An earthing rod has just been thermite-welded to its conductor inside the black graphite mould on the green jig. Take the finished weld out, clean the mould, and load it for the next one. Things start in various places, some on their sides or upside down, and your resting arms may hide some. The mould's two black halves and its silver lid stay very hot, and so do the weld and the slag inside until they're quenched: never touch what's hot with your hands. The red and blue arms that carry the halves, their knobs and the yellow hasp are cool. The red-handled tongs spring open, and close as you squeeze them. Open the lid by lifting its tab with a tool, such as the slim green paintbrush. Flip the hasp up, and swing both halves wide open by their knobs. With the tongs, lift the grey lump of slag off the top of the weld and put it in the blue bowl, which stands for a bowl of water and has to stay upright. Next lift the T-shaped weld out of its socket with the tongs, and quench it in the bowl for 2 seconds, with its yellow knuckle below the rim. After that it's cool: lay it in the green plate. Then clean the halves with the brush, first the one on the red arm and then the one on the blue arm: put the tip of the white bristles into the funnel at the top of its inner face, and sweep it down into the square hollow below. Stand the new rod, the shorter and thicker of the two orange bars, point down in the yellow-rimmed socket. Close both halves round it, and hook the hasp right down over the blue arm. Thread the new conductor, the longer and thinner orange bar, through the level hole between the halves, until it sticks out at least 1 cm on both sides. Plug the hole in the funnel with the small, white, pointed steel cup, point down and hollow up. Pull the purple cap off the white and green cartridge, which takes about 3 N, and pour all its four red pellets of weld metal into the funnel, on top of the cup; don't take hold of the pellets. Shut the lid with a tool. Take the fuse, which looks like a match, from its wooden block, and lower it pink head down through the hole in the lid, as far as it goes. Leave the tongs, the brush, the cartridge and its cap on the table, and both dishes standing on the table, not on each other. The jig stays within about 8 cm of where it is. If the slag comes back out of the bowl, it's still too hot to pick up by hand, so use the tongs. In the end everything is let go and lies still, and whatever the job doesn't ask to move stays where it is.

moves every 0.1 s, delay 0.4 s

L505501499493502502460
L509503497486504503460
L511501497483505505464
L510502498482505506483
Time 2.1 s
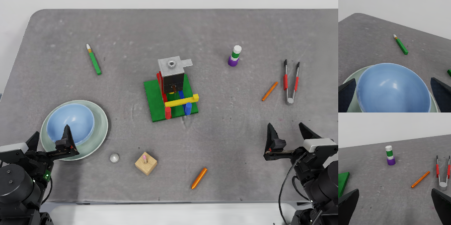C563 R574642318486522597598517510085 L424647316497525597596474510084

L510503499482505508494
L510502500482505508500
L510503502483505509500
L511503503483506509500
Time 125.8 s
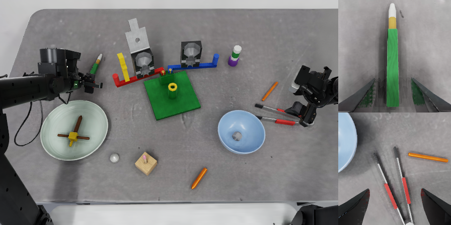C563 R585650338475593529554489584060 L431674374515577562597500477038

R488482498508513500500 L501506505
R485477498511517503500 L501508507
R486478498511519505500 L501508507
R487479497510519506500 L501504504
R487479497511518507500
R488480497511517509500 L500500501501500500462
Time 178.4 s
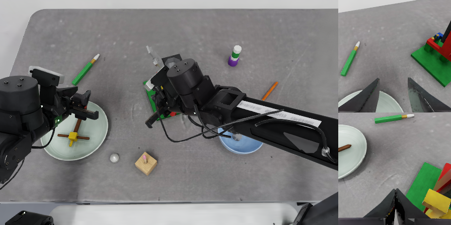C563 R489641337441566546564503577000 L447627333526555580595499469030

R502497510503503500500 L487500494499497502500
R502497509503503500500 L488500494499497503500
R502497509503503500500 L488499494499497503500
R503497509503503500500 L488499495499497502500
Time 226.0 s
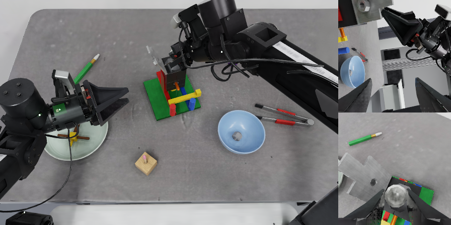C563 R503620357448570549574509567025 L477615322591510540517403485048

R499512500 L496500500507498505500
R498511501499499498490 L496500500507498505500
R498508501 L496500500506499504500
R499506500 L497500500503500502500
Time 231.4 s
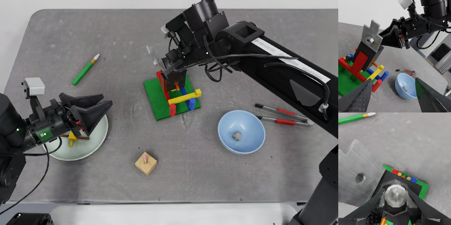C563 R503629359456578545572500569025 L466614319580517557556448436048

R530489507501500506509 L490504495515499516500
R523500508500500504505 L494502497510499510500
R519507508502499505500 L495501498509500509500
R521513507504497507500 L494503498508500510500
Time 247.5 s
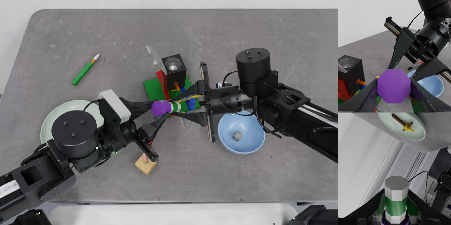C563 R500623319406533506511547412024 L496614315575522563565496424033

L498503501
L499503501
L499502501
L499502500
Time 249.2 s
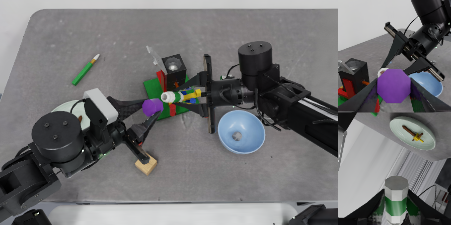C563 R502623328408537516504549413024 L492609313574521564566497425033

R510501524503506495490 L496510519496495505490
R510502522503506495490 L495510519496495505490
R513500528503507494490 L493514525495494506490
R518499536504509493490 L490521529493493507490
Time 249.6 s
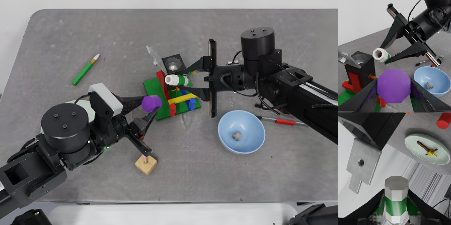C563 R505622339413541527499553415024 L491614318569529567570498429033

R513501523502506494490 L493513518495496504490
R513503521502506494490 L493511518496496504490
R517502526502507493490 L491514523495495505490
R522501534503509492490 L487521527493493506490
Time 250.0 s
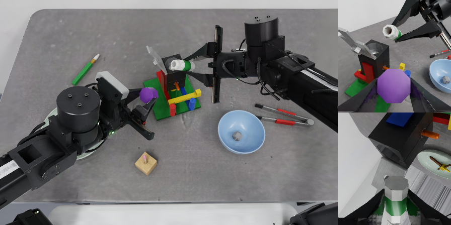C563 R510622349419545537494556418024 L488620327560539570576499435033

R515502521502505494490 L492514517495496504490
R507510509501502497490 L491513516495496503490
R502516504 L487516521494494504490
R503519505500501498490 L482523525492493505490
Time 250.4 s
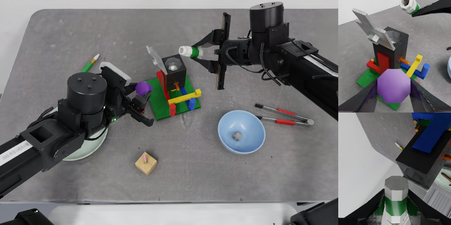C563 R516621360426550546491560420024 L484627335552549570581500441033

R502511504 L481524524491493505490
R501504503 L481524522492494505490
R501501502 L481524521492494505490
R501502501 L480525520491494504490
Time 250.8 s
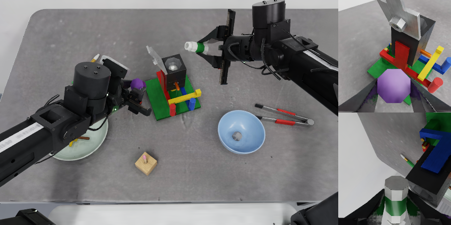C563 R519625364430552549490561421024 L479634342543558569585500447033

R500502501 L478525519491494504490
R500502501 L478526517491494503490
R500502501 L477526515491494503490
R500502501 L477526514491494503490
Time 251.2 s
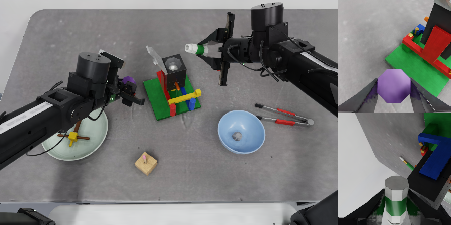C563 R519626364430552549490561421024 L471644350532568566590501455033

R500502501 L477526514491494503490
L486517508494496501490
L485517507494496501490
L483520508494496501490
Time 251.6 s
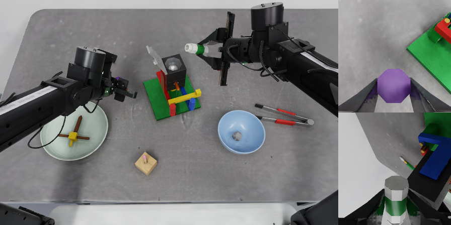C563 R519626364430552550490561421024 L462654357523577560593501464033

L480523507493495501490
L485517505494497501490
L493514504497498500490
L496515503
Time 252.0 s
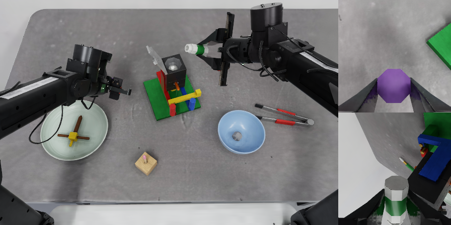C563 R519627365431552549490561421024 L455661360517582554595501469033

L497515502498499500490
L498512502
L499510501
L499508502
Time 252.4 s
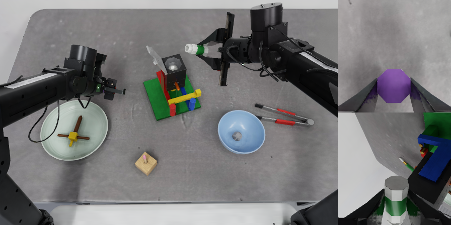C563 R519627365431552549490561421024 L450668361513586550596500474033

L499509501
L500511501
L500510501
L500506501
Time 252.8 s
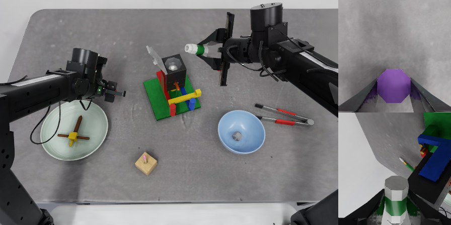C563 R519627365431552549490561421024 L450671361513586549597500474033

L500503500
L500503500
L500503500
L500503500
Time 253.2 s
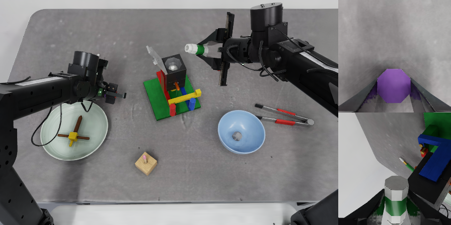C563 R519627365431552549490561421024 L449674362513586549597500474033

L500503500
L499503500
L500502500
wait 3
R500499500502499499490 L500501500500500499522
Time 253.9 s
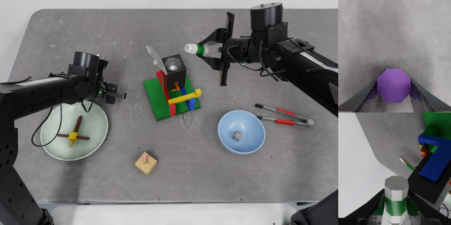C563 R519627365431552549490561422024 L449675362513586549597500474033

R499499499503498497490 L500501500500500499522
R498499499505498490490 L499487496500500499518
R498499499506499484490 L497473491
R499500498506500480490 L487469497500503499485
R501502498506501478490 L477474504501506499485
R502503498505500480490 L469490511502508499491
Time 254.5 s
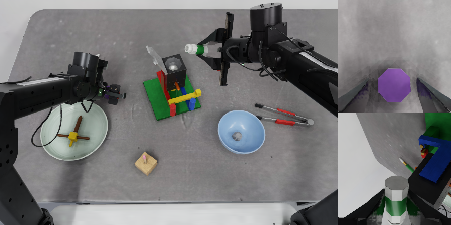C563 R519627365432553550493563423024 L449674362513586549597500474052

R502503498505500483490 L469500514503509498500
R502504499504501485490 L472505516503510498500
R501502499503501488490 L471504516505510498500
R502502499502501491490 L470502516507510498500
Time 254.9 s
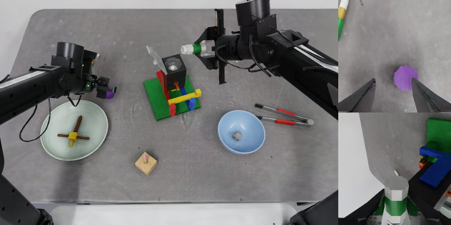C563 R517625364445563555509570429024 L443665362516585550596499471039

R503502499501500492490 L470502515507509498500
R502502500502500492490 L475507517507508499500
R501501500502500492490 L482510517507507499500
R501501499501501494490 L491508511505505499500
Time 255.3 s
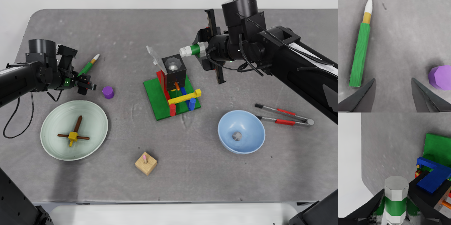C563 R517625364456568559521571433024 L430667368523582552593498462039

R502501499501501493490 L501507511503503499500
R502502499502501493490 L507509512
R502502499502500494490 L507509509
R502501500501500493490 L504504505
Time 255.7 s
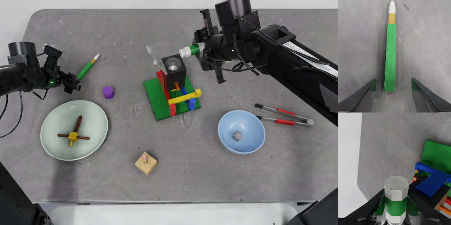C563 R517625364462570561527571435024 L420671373527578556590500456039

R502501500502501492490 L502499503
R501501499502501491490 L502498502
R501501499502501490490 L502499501
R501501499502501490490 L502499501
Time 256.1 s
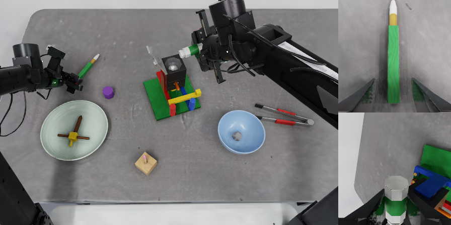C563 R517625364466570562531571437024 L421674376529577556589501454039

R502501499502501490490 L502499501
R502501499502500490490
R502500499503501490490
R501500498503501488490
